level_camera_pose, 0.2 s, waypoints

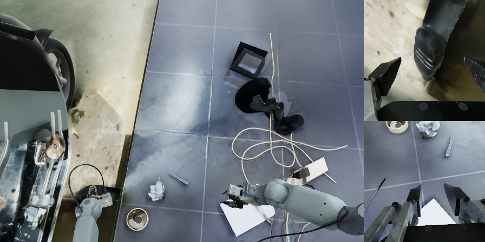R 157 1280 265, -56 82 12, 22 1 98, 36. L -479 1546 334, -21 89 40, 23 44 -87, 90. Camera 1670, -2 89 45, 100 2 0
R539820316444582512522501598036 L380886333479589540523544413090

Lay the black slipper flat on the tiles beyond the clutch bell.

L379887333479589540524544413090
